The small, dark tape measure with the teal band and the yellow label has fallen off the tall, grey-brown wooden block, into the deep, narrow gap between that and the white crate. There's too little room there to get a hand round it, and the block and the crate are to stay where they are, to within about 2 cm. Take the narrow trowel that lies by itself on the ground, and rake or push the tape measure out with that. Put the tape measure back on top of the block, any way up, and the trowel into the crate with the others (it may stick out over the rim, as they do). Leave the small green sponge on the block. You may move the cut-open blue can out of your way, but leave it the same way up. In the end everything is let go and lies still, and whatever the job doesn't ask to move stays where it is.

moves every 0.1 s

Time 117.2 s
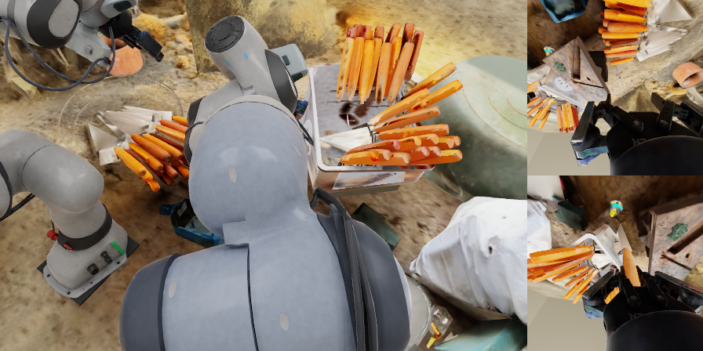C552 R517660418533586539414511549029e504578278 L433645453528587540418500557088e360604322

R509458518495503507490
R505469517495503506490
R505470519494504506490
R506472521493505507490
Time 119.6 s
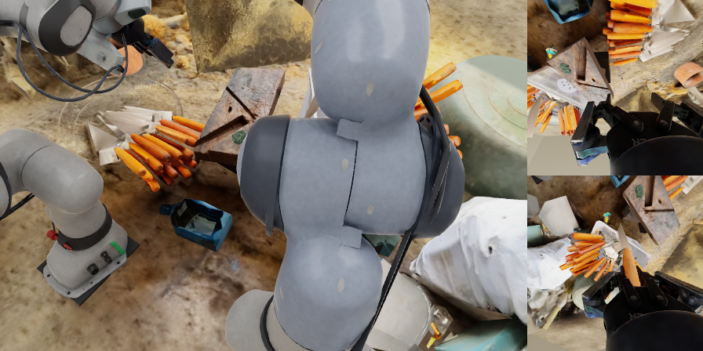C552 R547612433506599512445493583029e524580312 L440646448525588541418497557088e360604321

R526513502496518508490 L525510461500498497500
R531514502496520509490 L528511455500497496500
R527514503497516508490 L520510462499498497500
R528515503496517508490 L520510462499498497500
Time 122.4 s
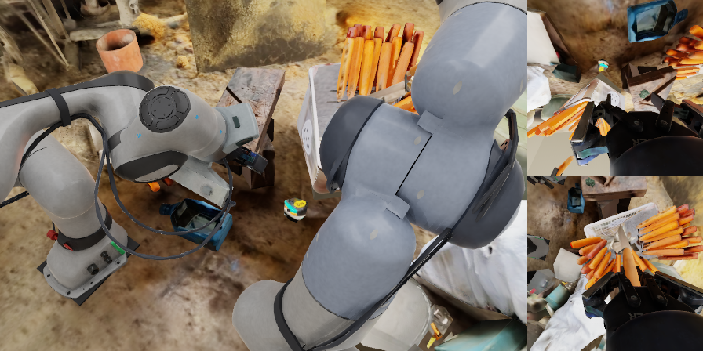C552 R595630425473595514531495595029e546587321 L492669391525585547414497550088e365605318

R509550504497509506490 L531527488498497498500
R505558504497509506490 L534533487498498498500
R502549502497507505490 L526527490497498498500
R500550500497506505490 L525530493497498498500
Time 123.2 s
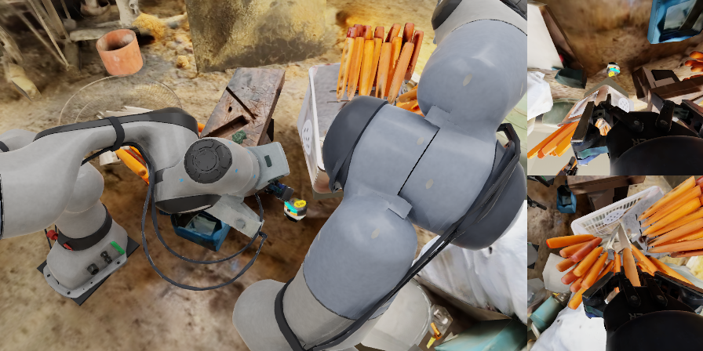C552 R596653428468593515536497593029e546588321 L506686387526583550414497550088e383600317

R495537496498503505490 L524534499497498498500
R494537497499502505490 L526539499498498498500
R495530496499502504490 L521531500497497498500
R495530496499502504490 L520533503497497498500
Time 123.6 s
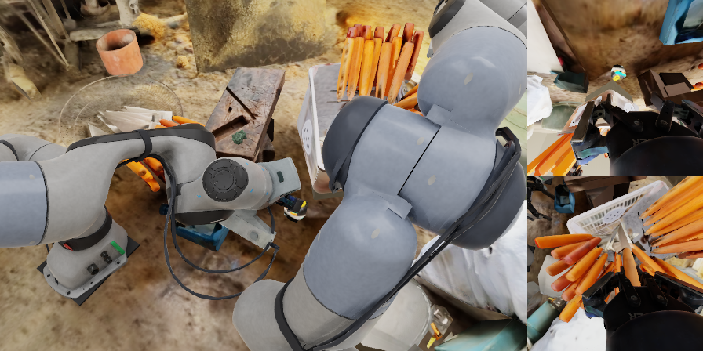C552 R594661428466593516537497593029e546588321 L513696387526582550413497550088e394599317

R493529497499502505490 L519534506497498498500
R492529497499502505490 L519538507497498498500
R493526497498502504490 L515532507497498498500
R494525497498502504490 L513528509497497498500
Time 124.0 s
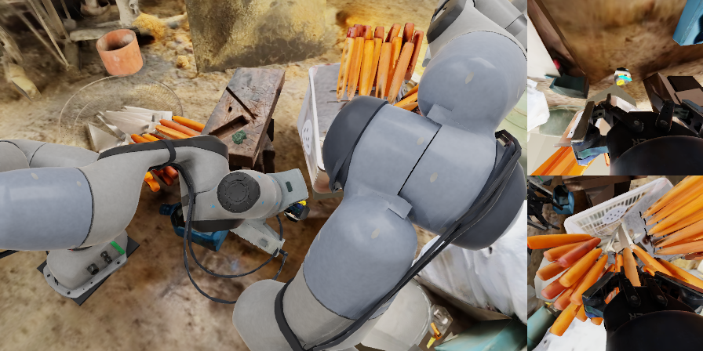C552 R593666428464592517537497593029e546588321 L517707389527582550414497550088e405600317

R494522498499501504490 L510523509497497498500
R494521498499501504490 L508521508497498498500
R495520498499501504490 L507518508497498498500
R495519498498502504490 L505515507497498498500
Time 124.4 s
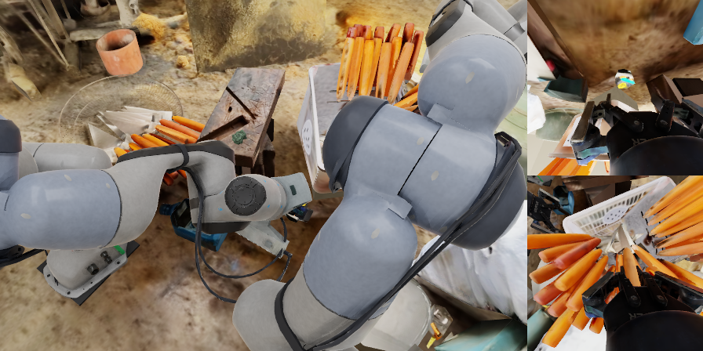C552 R591669428462591518537497593029e546588321 L519713391527582550413497550088e413601318

R496518498498502503490 L504512506497498498500
R497517498498502503490 L504511505497498498500
R497518498498501503490 L503510505498498498500
R497518498498501503490 L503510505498498498500
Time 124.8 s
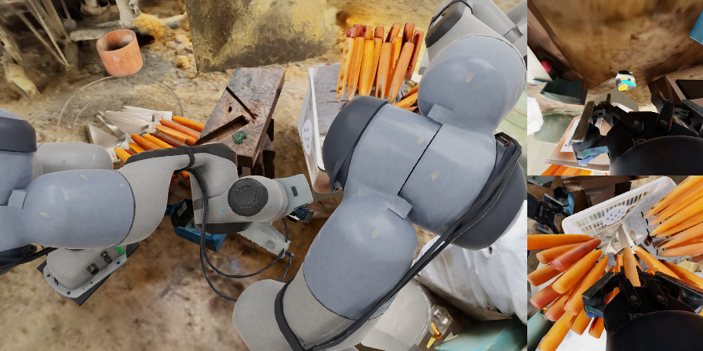C552 R591670428461590518537497593029e546588321 L520716392527582550413498550088e416601319

R497518498498501503490 L503510505498498498500
R497517498498502503490 L503507505498498498500
R498516498498502502490 L502504504498498498500
R498515498498501502490 L501501503498498498500
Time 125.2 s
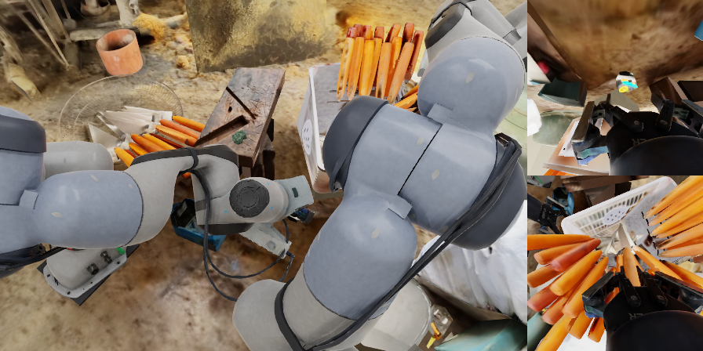C552 R590671428461590519537497593029e546588321 L521718393527582550413498550088e419602320

R498514498497501502490 L500500502498498498500
R498514498497501502490 L500500502498498498500
R498514498497501502490 L500500502498498498500
R498514498497501502490 L500500502498498499500
R498514498497501502490 L500501502498498499500
R498514498497501502490 L500501502498498499500
R499513498497502502490 L499501503498498499500
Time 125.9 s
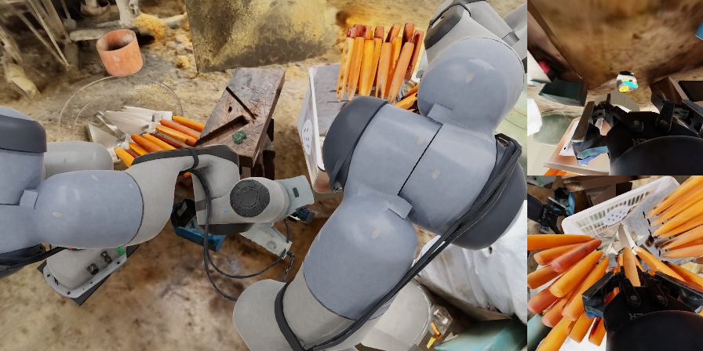C552 R589672428460590518537498593029e546588321 L521718393527582550414498550088e419602320

R502511499498502501490 L499501503498498499500
R503508501 L499501503498498499500
R503504502 L499501503498498499500
R503501503 L499501503498498499500
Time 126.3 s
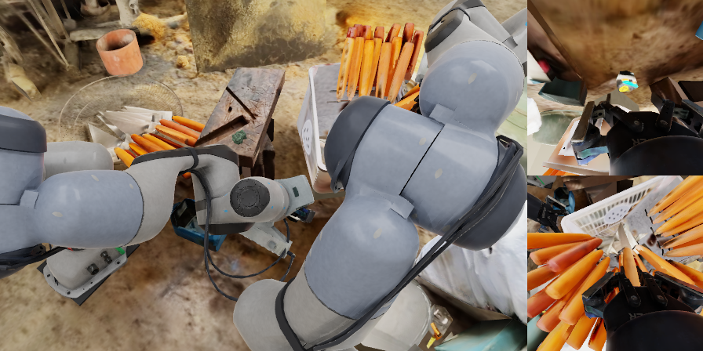C552 R589674427459590518538499593029e547588321 L521718393527582550413499550088e419602320

R502500503 L499501502
R502500503
R502500502
R502500502
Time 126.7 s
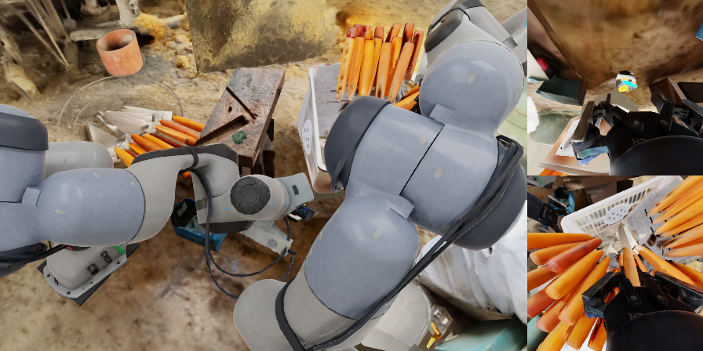C552 R589674427459590518538499593029e547588321 L521718394527583549412500548088e419601320

R502500502
R502500502
R502500502
R502500502
R502500502
R502501502499501500524 L501514506503500498500
R503501502499500500524 L502528512506500497500
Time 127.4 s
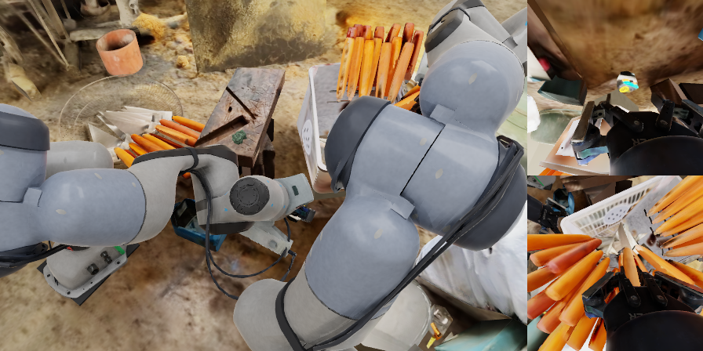C552 R589674427459590518539499592032e547588321 L522719393528583549413501549088e420602321

R503501502499500500524 L501528513506500497500
R503500502499500500517 L502529520507499498500
R502501501 L504527524508498498500
R502487501 L506526524507498499500
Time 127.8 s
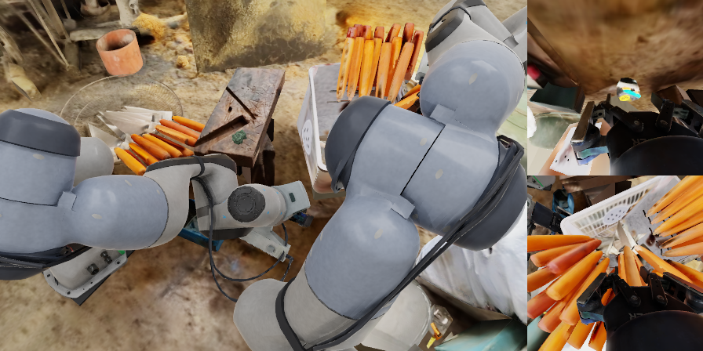C552 R589673428460590518539499592053e547588321 L522728396530582549413502550088e428605322

R502473500 L509526523507498499500
R501467499 L510522520506498499500
R501460491 L510519518506499499500
R500457483 L509518516506499499500
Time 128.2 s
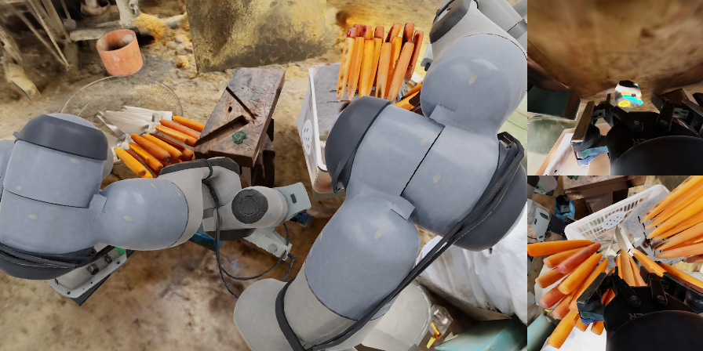C552 R590664429459589519539498592053e547588320 L523734399530581550413502549088e435608324

R500458478 L508516515506499499500
R499462474 L507514513506499500500
R499470473 L506511511505499500500
R498478474 L506509509505499499500
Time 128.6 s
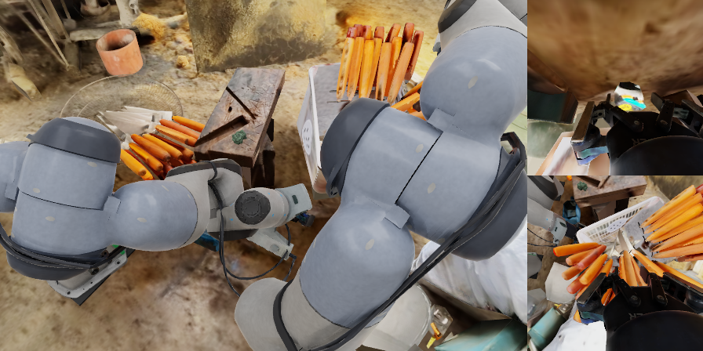C552 R591653424459589519539498592053e545585317 L524736401530581550413502549088e438610324

R498484476 L505507508505499499500
R498488478 L504507508505499499500
R498491480 L503506509505499500500
R498493481 L503506509505499499500
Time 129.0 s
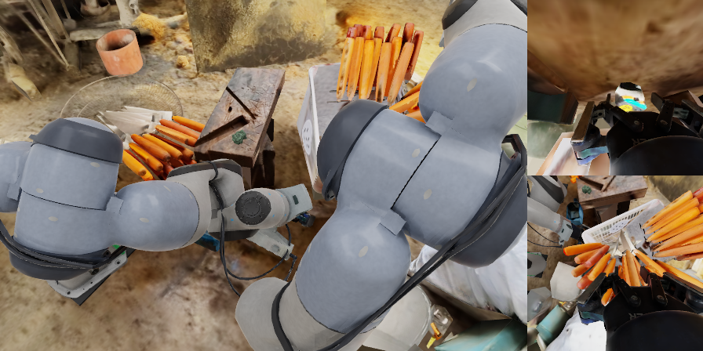C552 R591649421459589519540499592053e544584315 L524737401530581550413502549088e438611324

R498494481 L504506509505499499500
R498494481 L504507509505499499500
R497494482 L503507508505499500500
R497496483 L503507509505499500500
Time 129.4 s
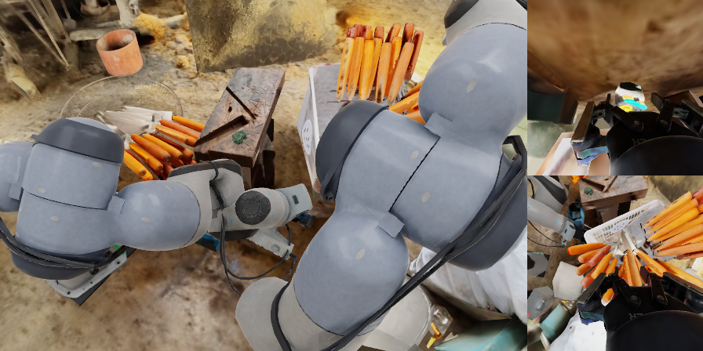C552 R591647419459589519540499592053e543584314 L525737401530581550413502549088e439611325

R497498485 L504507509505499500500
R497500486 L504507509505499500500
R497501487 L503507508505499500500
R497501487 L503507508505499500500
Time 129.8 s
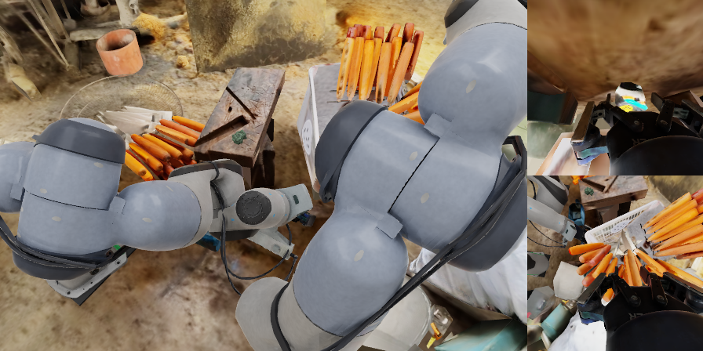C552 R591647418459589519540499592053e543583313 L525737402530581550413502549088e439611325

R497501487 L503507508505499500500
R497501487 L503506508505499500500
R497501487 L503506508505499500500
R497501489 L503506508505499500500
R497501492 L502506508505499500500
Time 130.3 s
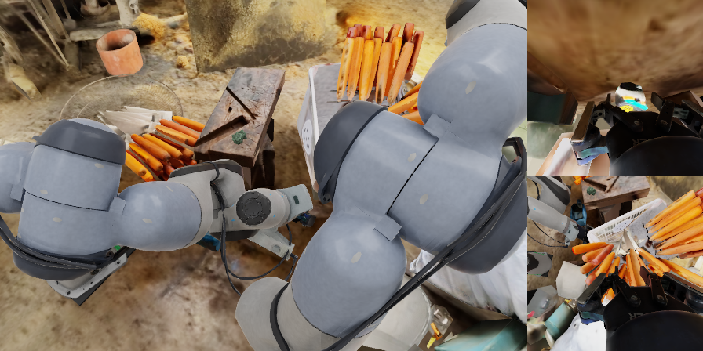C552 R591647416459590518540500592053e542583313 L525737402530581551413502549088e439611324

R497501496 L502506508505499500500
R498501499 L502506508504499500500
L501505507504499500500
R500501502 L501505506503498499500
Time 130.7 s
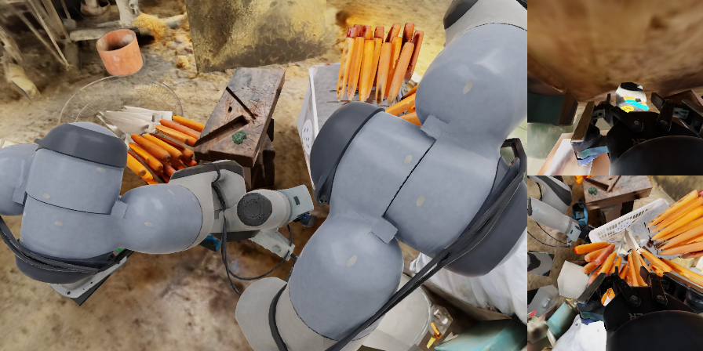C552 R590646415459590517540501592053e541582312 L525738402530580551413501550088e439612324

R500501502 L500505506503498499500
R500501502 L500505506503498499500
R500501502 L500505506503499500500
R500501502 L500505506503499500500
R501501502 L500504507503499500500
R501501502 L500504506503499499500
R501501502 L501504506503499499500
R501501502 L500504506503499500500
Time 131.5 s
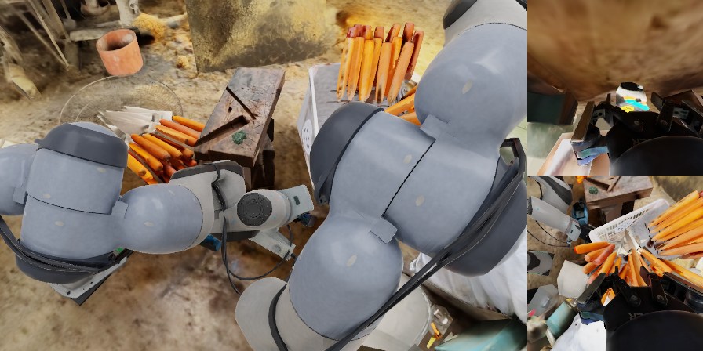C552 R590647415459590517539500592053e541582312 L526738402530580551413501549088e440612324

R501501502 L500505506503499500500
R501501502 L500505506503499500500
R501501502 L500505506503499500460
R501501502 L500504506503499500460
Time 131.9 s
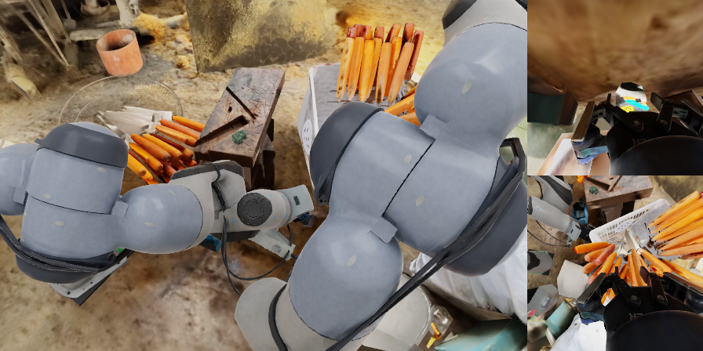C552 R590647415459590517539500592053e541582312 L525738402530580551413501549078e440612324

R502501502 L500504506503499500460
R502501502 L500504506503499500460
R502501502 L500504505503498500460
R502501502 L500504505503498500460
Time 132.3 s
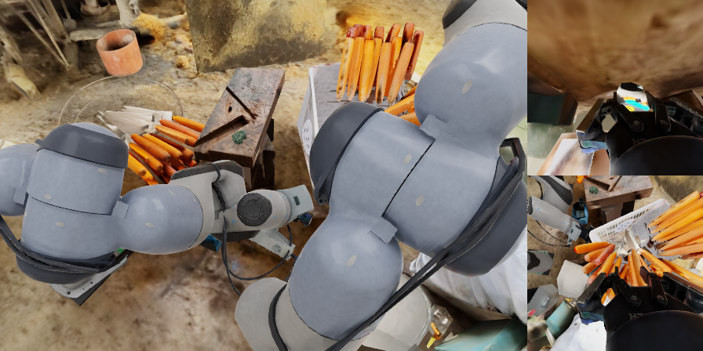C552 R590647415459590517539500592053e541582312 L526738402530580551413501549063e440613324

R501501502 L500504505503498500460
R501501502 L500504505503499500490
R501501502 L500504505503499500490
R501501502 L500504505503499500490
R501501502 L499504505503499500490
R502501502 L497489500503499500490
R501501502 L494475495503499500490
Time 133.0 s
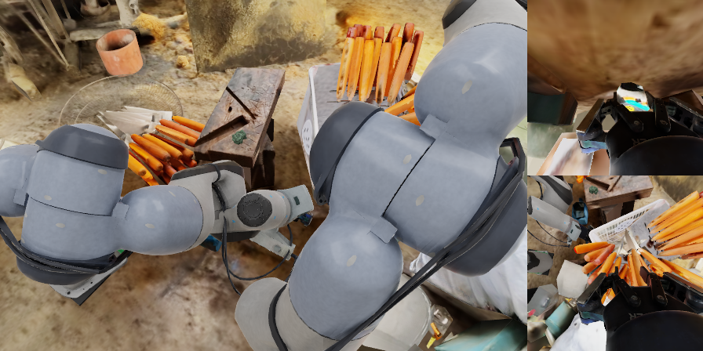C552 R590647415459590517539500592053e541582312 L526737402530580552413501549063e438612323

L489459487503499500490
L484448480
L475441470
L467440464
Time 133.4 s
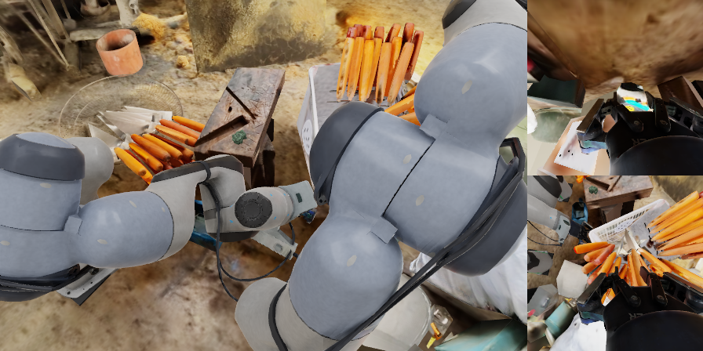C552 R590647415459590517539500592053e541583312 L526722397532577555413500550063e425610316

L464437468
L463436475497498502490
L467435491497498502490
L470434504498498503490
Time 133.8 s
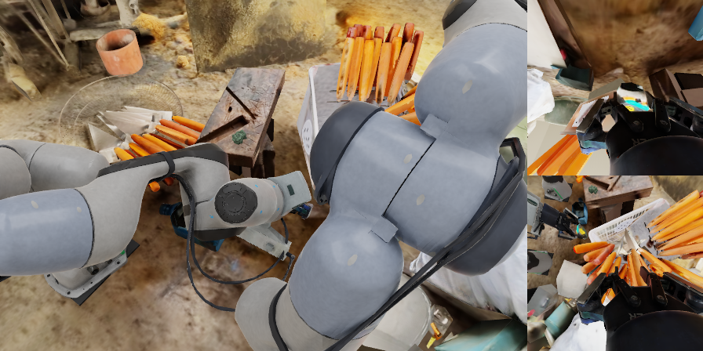C552 R590647415459590517539500592053e541583312 L521701387533578554413504549063e403604313

L473435518500499504490
L474436528501500505490
L473440540503500506490
L471444549504500506490
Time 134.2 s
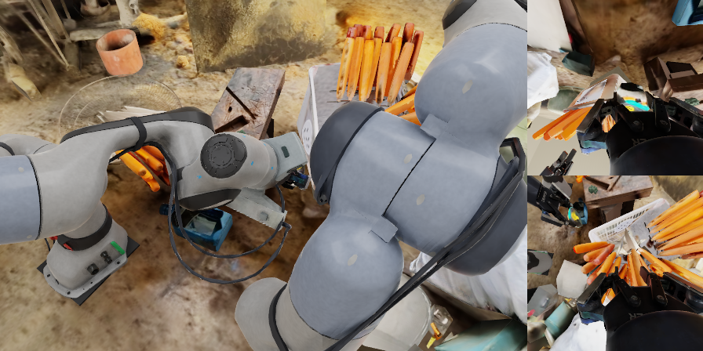C552 R590647415459590517539500592053e541583312 L518680392534579551413506548063e392600316

L470457552504500506490
L470468552504500506490
L470478551504500507490
L472491537504500507490
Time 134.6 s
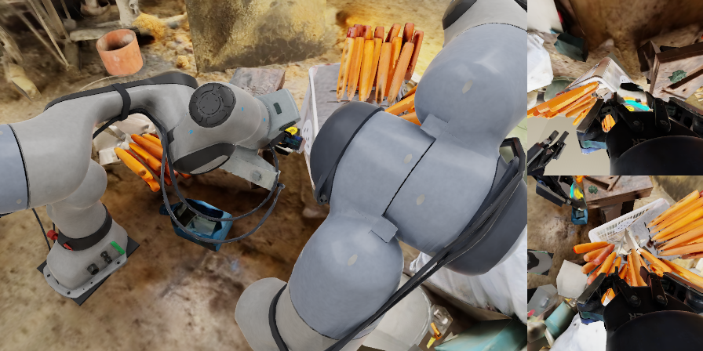C552 R590647415459590517539500592053e541583312 L515667405535578552413507549063e390598318

L472497539503500507490
L472501543503500507490
L471500551504500507490
L475503543503500507490
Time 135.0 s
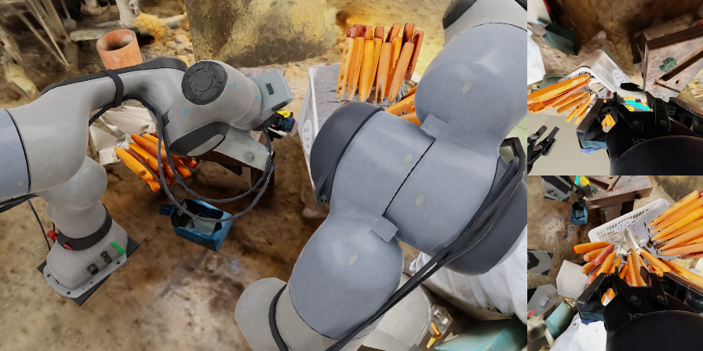C552 R591647415460590517539500592053e541583312 L511663415534578553412505548063e390596319

L477506546503500506490
L479510547503501506490
L479512553503501506490
L482515543501502506490
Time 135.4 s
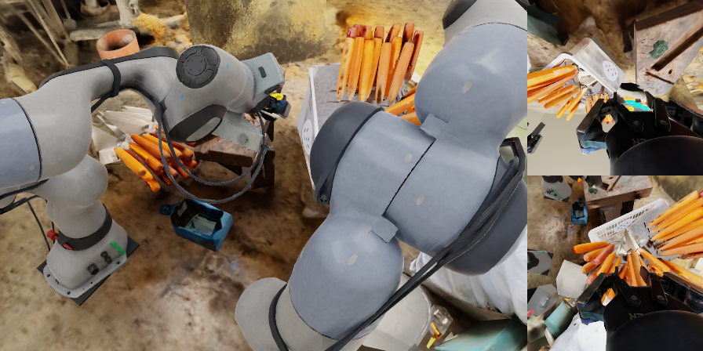C552 R591647415460590517539500592053e541583312 L507660426533575557412503547063e393595321

L483519544500502506490
L484521546500502506490
L483523551500502506490
L484523541500502506490
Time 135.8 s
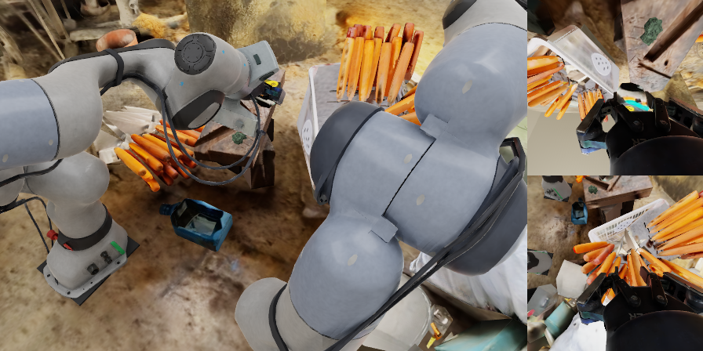C552 R591647415460590517539500592053e541583312 L504661438532574559411502546063e397592325

L484524542500503506490
L485524543500503506490
L483525548500503506490
L485524538499503505490
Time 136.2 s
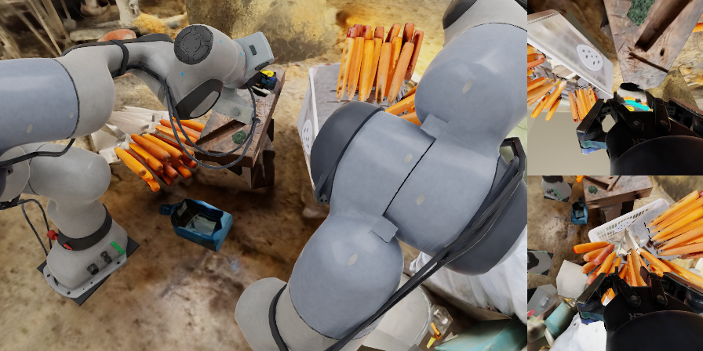C552 R591647415459590517539500592053e541583312 L501662449532573561411500546063e402589331

L486528539499503505490
L488530538499503505490
L488531538499503505490
L490529529499503505490
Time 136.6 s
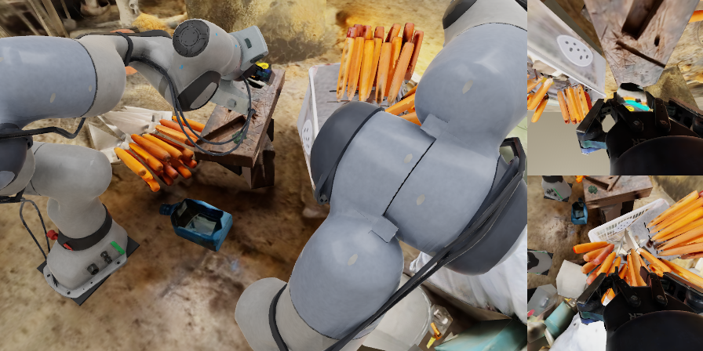C552 R591647415460590517539500592053e541583312 L498665460531572562411499545063e407585338

L493533521498504505490
L496535514498504505490
L497535511498504505490
L497531508498503504490
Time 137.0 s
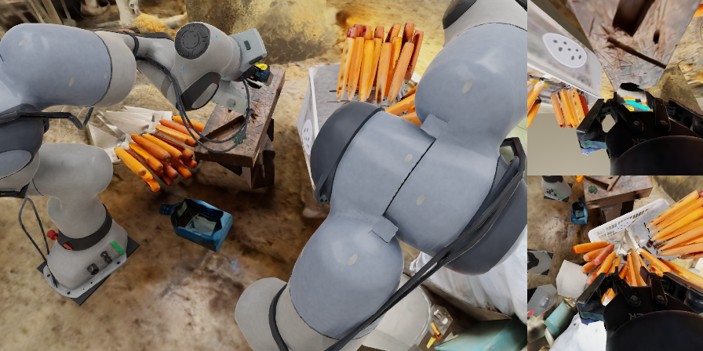C552 R591647415460590517539500592053e541583312 L498669464531572562411498546063e410584344

L496529506498503504490
L496528504497503504490
L496528503497503504490
L496528502497502503490
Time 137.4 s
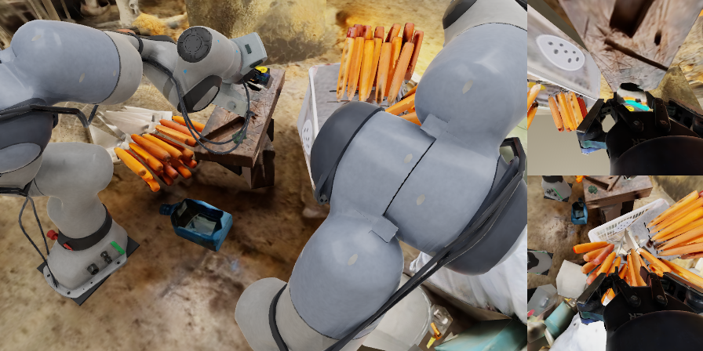C552 R591647415460590517539500592053e541583312 L498672466531572562411498546063e413583346

L496528502497502503490
L496528502497502503490
L496526501497502502490
L496523501497502502490
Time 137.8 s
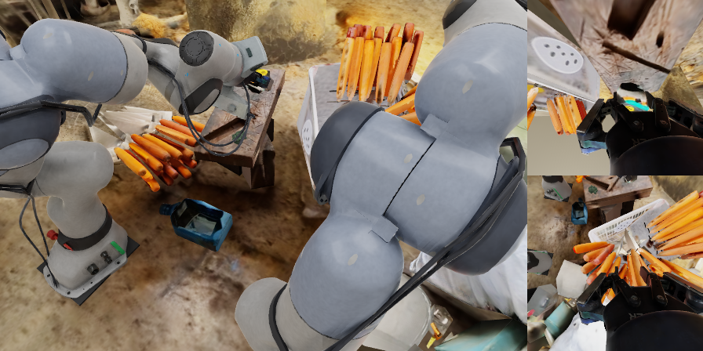C552 R590647415459590517539500592053e541583312 L498675466530572562412497547063e415583348

L496521499497502502490
L496520499497502502490
L496519498497501502490
L495518498497501502490
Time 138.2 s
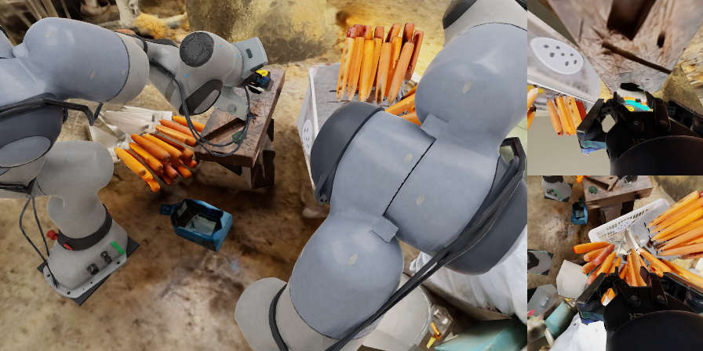C552 R590647415459590517539500592053e541583312 L498676467531572562412497547063e415583349

L495518498497501502490
L495517499497501502490
L495517499497501502490
L495517499497501502490
L495517499497501502490
L495517499497501502490
L495516498497501502490
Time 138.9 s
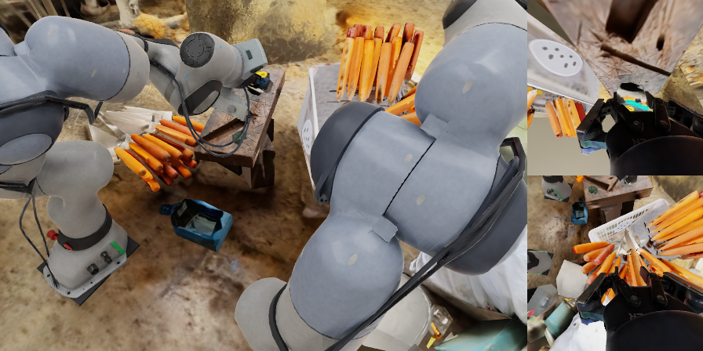C552 R590647415459590517539500592053e541583312 L497678467530573561412496547063e415583349

L497513498
L499507498
L500505498
L499505498
L499505498
L499505498
L499505498
L499505498
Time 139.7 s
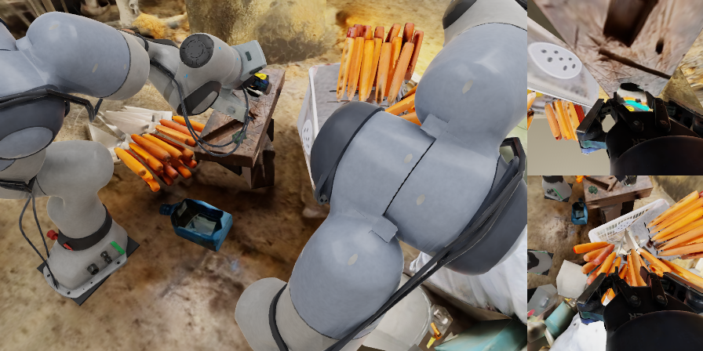C552 R590647415459590517539500592053e541583312 L497679467530574561412497547063e415582351

L499505498
L499505497
L499505497
L499505497
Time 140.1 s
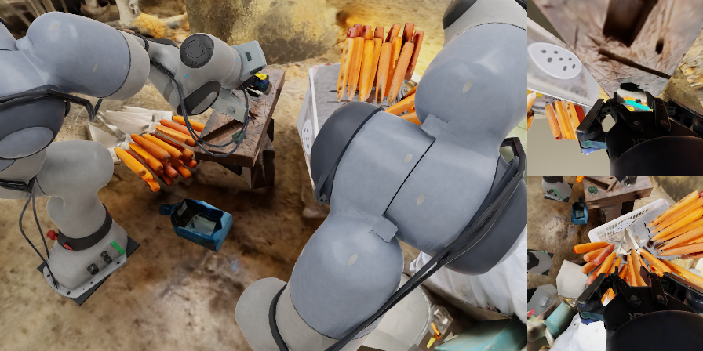C552 R590647415459590517539500592053e541583312 L497679467530574561412496548063e415582351

L499505497499501500525
L499505497499501500525
L499505497499501500525
L500504498499500500518
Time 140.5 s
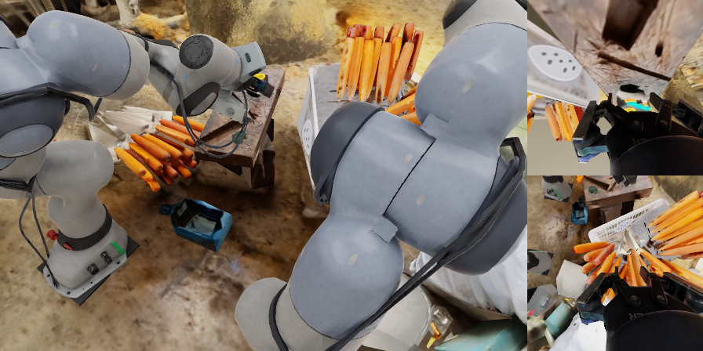C552 R590647415459590517539500592053e541583312 L497680466530574560412497548085e415582352

L501501499500500500505
hold
L500498500
L500497500
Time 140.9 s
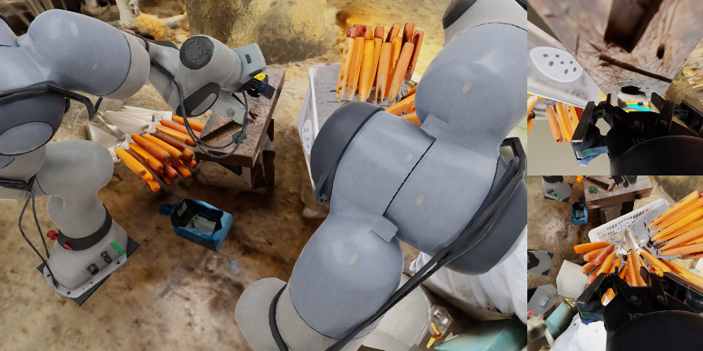C552 R590647415459590517539500592053e541583312 L497681466530575559413497548088e415582352

L500497501
L500497501
L500497501
L500497501
L496480495
L493462489
L490446483
L487436477
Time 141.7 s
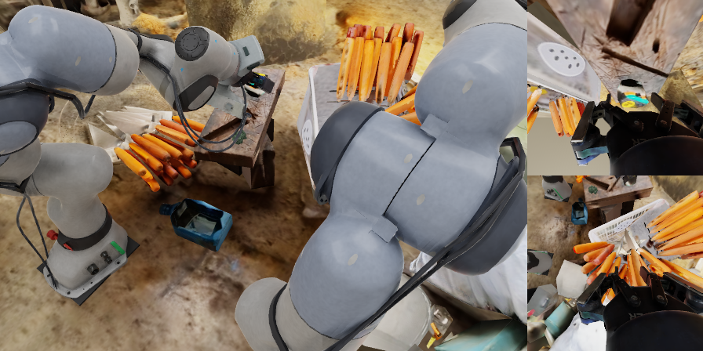C552 R590647415459590517539500592053e541583312 L496674465531575558412499548088e409581349

L486429474502500502500
L484427472
L486445476
L489464482
